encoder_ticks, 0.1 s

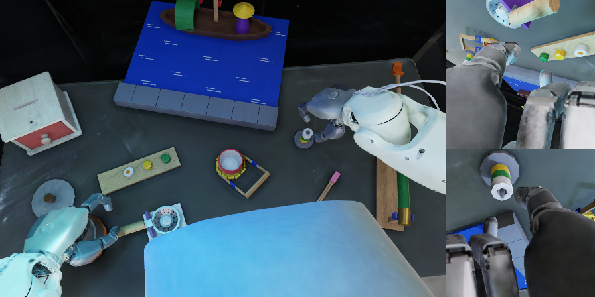R joints 66 -57 12 96 -115 25 -8, 477 -212 87, 0 0 -100, -98 -19 0, 34, tips -44 -74 199, -40 -115 198, -20 -77 98, -1 -80 91, 17 -86 81. L joints -39 -32 117 136 -128 32 -3, 293 267 133, 16 -39 -91, 95 32 3, 35, tips -48 76 197, -46 120 197, -20 75 101, 0 78 94, 18 84 83. Camera 173 44 791, 36 -4 -93, -11 -99 0
2794,1397,2190,3139,735,2332,1956,34,-44,-74,199,-40,-115,198,-20,-77,98,-1,-80,91,17,-86,81,1609,1680,3384,3595,596,2412,2018,35,-48,76,197,-46,120,197,-20,75,101,0,78,94,18,84,83

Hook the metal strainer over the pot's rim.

2794,1397,2190,3139,735,2332,1956,36,-44,-74,199,-40,-115,198,-20,-77,98,-1,-80,91,17,-86,81,1593,1695,3271,3585,506,2319,1993,38,-48,76,197,-46,119,197,-20,75,101,0,78,94,18,84,83
